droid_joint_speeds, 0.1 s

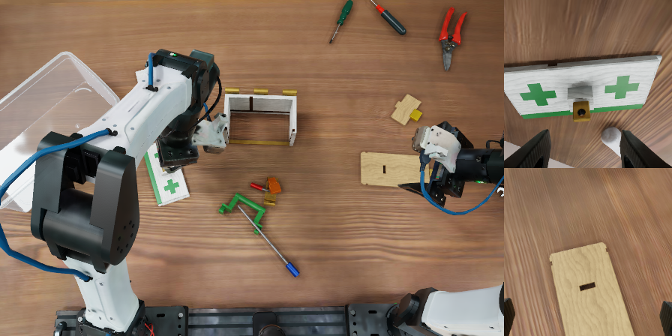R joints -28 95 57 -54 -41 -100, 289 -284 97, 30 58 -76, 93 -36 9, 93. L joints -20 118 87 -75 -14 55, 315 187 71, -17 32 -93, -96 -27 8, 44. Camera 62 27 786, 31 0 -95, -2 -100 0

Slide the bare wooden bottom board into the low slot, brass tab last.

[0.11, 0.28, 0.31, -0.24, 0.25, -0.18, 0.00, -0.02, 0.06, 0.06, -0.08, -0.04, -0.04, 0.52]
